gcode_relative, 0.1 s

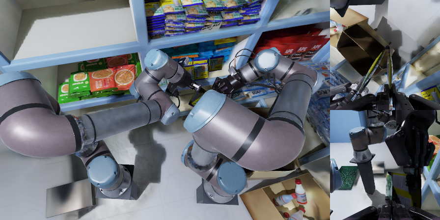R 347 -181 575, -25 73 -64, 96 29 -4, 3. L 382 -127 589, 15 -62 -77, 65 65 -39, 7. Camera -155 -2 1346, 48 3 -87, 5 -100 0

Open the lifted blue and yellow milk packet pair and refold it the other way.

T1 G91 G1 X0.5 Y0.4 Z-0.5 A0.0 B0.0 C0.0 S0.1
T2 G91 G1 X-0.4 Y-0.4 Z0.4 A0.2 B-0.8 C-1.3 S0.1
